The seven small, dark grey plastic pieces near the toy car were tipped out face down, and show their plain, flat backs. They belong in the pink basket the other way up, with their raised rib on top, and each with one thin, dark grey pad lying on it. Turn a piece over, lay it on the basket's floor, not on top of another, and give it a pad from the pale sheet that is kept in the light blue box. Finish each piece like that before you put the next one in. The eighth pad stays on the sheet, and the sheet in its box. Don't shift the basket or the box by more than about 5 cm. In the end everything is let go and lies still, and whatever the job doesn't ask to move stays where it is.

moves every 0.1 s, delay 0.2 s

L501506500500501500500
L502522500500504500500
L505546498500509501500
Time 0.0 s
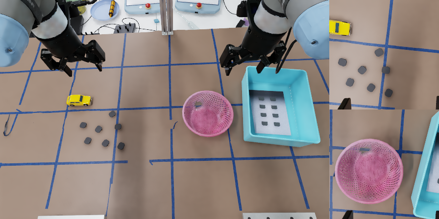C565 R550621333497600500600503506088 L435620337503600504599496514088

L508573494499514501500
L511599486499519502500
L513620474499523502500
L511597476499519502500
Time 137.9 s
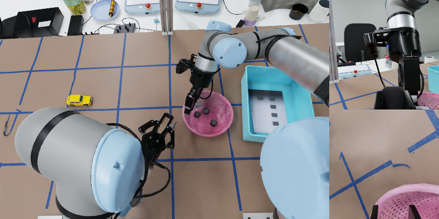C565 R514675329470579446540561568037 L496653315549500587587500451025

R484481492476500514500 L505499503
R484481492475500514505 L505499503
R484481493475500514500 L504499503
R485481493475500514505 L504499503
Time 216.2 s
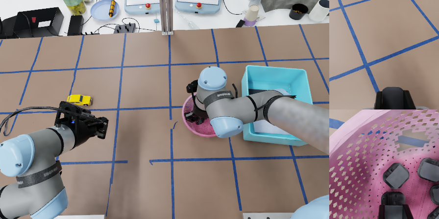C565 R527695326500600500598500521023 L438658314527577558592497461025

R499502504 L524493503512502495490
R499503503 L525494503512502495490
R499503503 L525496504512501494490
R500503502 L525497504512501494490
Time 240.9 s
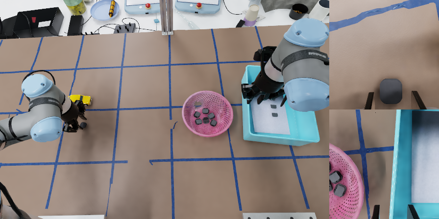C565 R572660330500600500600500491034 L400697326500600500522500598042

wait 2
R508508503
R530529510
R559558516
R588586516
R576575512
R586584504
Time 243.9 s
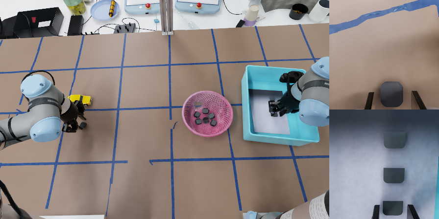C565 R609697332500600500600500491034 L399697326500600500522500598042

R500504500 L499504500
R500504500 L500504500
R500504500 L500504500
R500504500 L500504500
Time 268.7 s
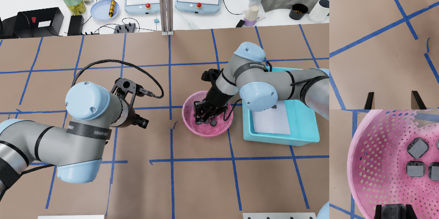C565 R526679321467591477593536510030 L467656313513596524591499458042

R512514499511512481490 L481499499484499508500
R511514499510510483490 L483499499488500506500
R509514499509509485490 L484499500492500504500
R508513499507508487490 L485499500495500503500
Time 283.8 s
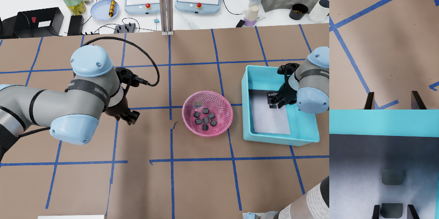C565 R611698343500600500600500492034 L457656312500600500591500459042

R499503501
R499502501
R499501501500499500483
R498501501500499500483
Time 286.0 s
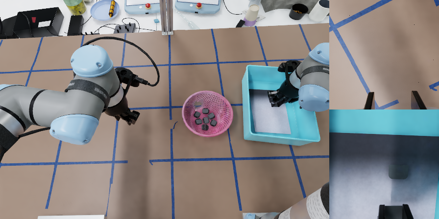C565 R609693342500600500600500493023 L457656312500600500591500459042

R487482497
R486483496
R485484496
R484485495
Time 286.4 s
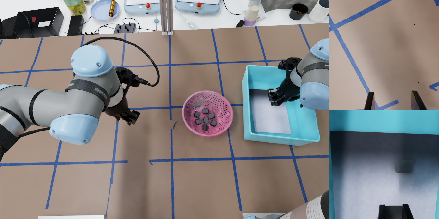C565 R607688342500600500600500493023 L457656312500600500591500459042

R484485495
R483485495
R483485495
R483485495
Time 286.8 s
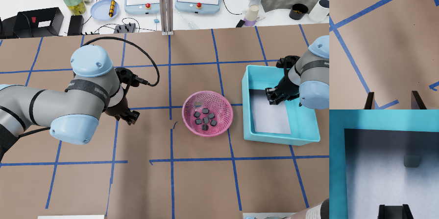C565 R603685341500600500600500493023 L457656312500600500591500459042

R483485495
R483485495
R483485495
R484486494
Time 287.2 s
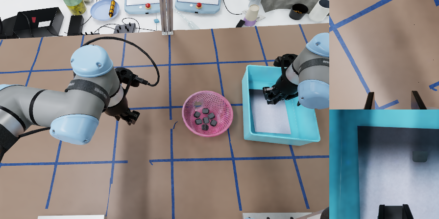C565 R599681339500600500600500493023 L457656312500600500591500459042

R484486494
R484486494
R483485495500501501490
R483485495
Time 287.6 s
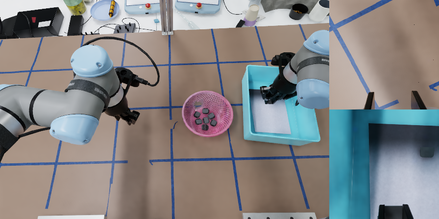C565 R595677338500600500600500493023 L457656312500600500591500459042

R483485495
R483485496
R483484496
R483484496
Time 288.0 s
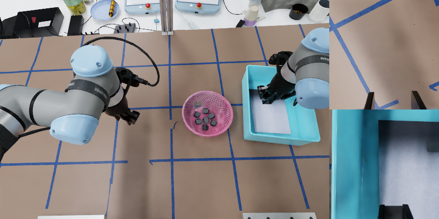C565 R590674336500600500600500492023 L457656312500600500591500459042

R483484496
R483484496
R483485496
R483485496
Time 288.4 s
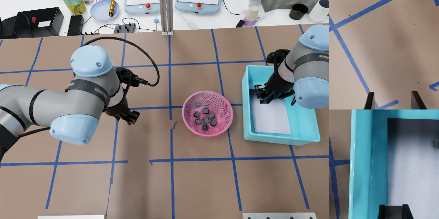C565 R586670335500600500600500492023 L457656312500600500591500459042

R483485496
R484484496
R484484496
R483484496
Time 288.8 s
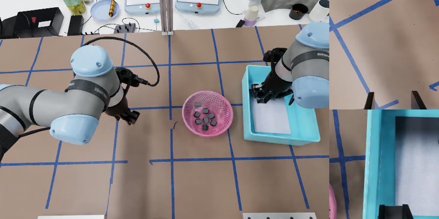C565 R582666334500600500600500492023 L457656312500600500591500459042

R483484496
R483484496
R483484496
R483484496
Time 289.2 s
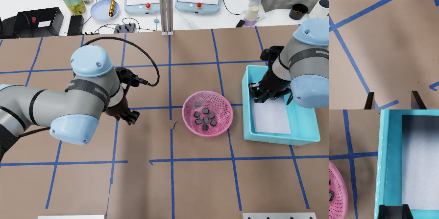C565 R578663332500600500600500492023 L457656312500600500591500459042

R483485496
R483485496
R487488497
R491492499
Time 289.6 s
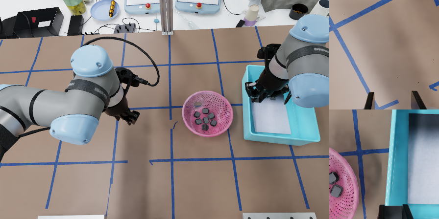C565 R574659331500600500600500492023 L457656312500600500591500459042

R495495500
R498497501
R499498501
hold
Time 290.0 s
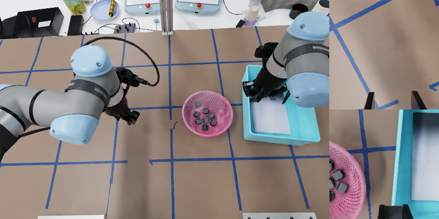C565 R571657330500600500600500492023 L457656312500600500591500459042

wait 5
R492510500
R469533499
R439563494
R410592483
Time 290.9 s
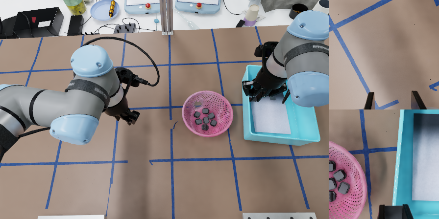C565 R571657331500600500600500492023 L457656312500600500591500459042

R421580483
R412589470
R415585461
R427574460
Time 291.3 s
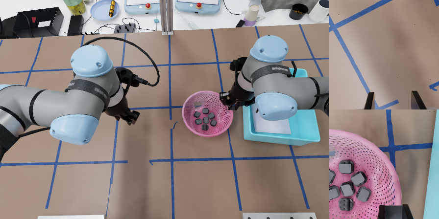C565 R554674329500600500600500492023 L457656312500600500591500459042

R447554468
R468534477
R483518487
R492509493
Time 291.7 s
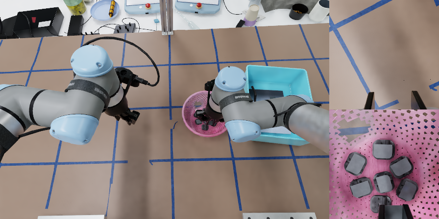C565 R536691321500600500600501492023 L457656312500600500591500459042

R496505496
R499503497
R500502498
hold
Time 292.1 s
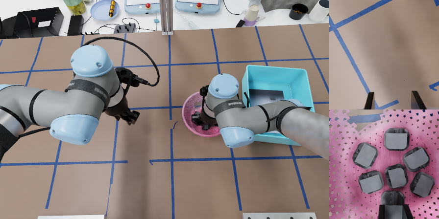C565 R533694319500600500600500492023 L457656312500600500591500459042

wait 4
R500500502500501500490
R500500502
R500501503
R500501504
R501501504
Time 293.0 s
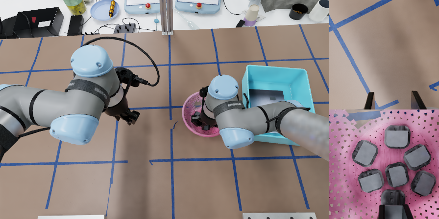C565 R533695318500600500600500492023 L457656312500600500591500459042

R501501504500501500490
R501501504
R500501504500502500490
R500502504
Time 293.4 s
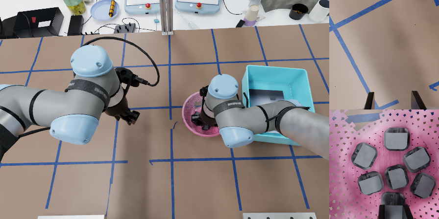C565 R533695319500600500600500491023 L457656312500600500591500459042

R500502504
R500503503
R500503503
R500503502
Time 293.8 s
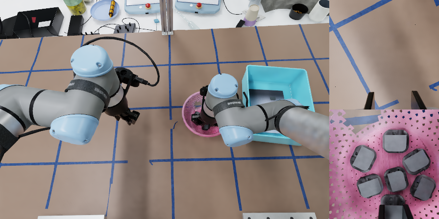C565 R533696320500600500599500490023 L457656312500600500591500459042

R500503502
R500503502
R500503501
R500502501500500500514
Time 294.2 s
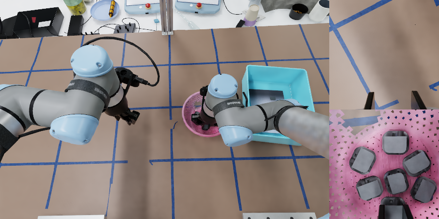C565 R533696320500600500599500490023 L457656312500600500591500459042

R500502501500500500508
R500501501500500500508
R500501501500500500508
R500500501500500500505
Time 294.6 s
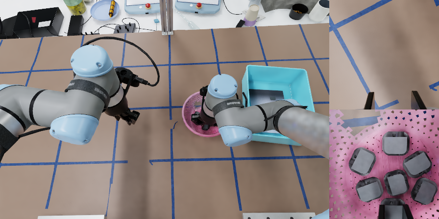C565 R533697320500600500599500490024 L457656312500600500591500459042

hold
hold
hold
hold
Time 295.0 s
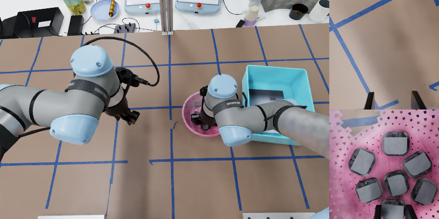C565 R533697320500600500599500490030 L457656312500600500591500459042

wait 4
R500495499
R500489500
R500484500
R500480500
R500478500
R500477500
R499477499
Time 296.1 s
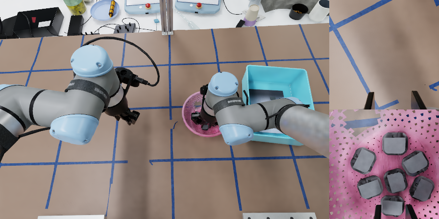C565 R533694320500600499599500490030 L457656312500600500591500459042

R499477499
R499477499
R499477498
R499477498
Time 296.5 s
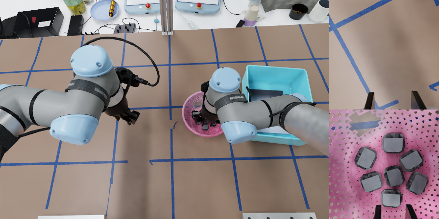C565 R533689320500600499599500490030 L457656312500600500591500459042

R499477497
R499477497
R499477497
R499477497501500500513
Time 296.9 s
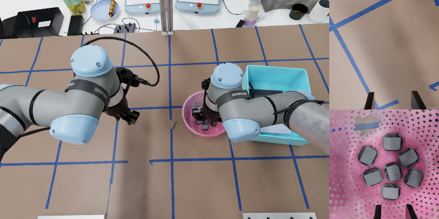C565 R533683320500600499599500490030 L457656312500600500591500459042

R498477496501500500513
R498477496501500500523
R498477496500500500523
R499477496500500500523
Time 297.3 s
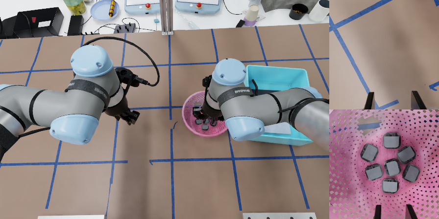C565 R533678319500600500599500490034 L457656312500600500591500459042

R499477496500500500517
R499482497500500500511
R499488498500500500507
R499493499
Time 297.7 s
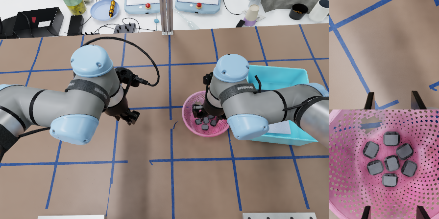C565 R533673318500600500599500490055 L457656312500600500591500459042

R499496499
R499498500
hold
hold
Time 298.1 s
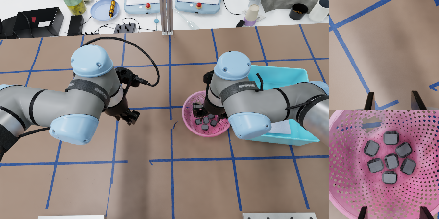C565 R533671318500600499599500490060 L457656312500600500591500459042

hold
hold
hold
hold
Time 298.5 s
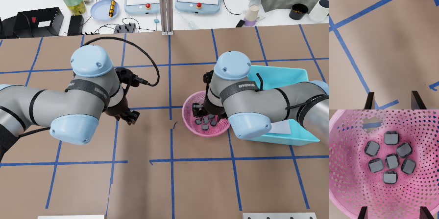C565 R533670318500600500599500490060 L457656312500600500591500459042

hold
hold
hold
hold
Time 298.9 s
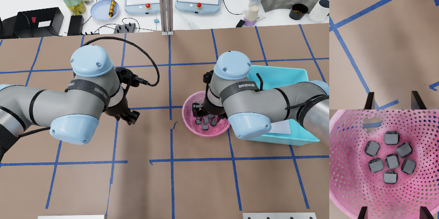C565 R533670318500600500599500490060 L457656312500600500591500459042

hold
hold
hold
hold
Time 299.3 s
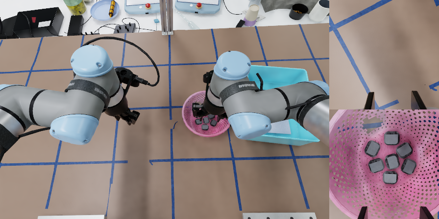C565 R533670318500600500599500490060 L457656312500600500591500459042

done
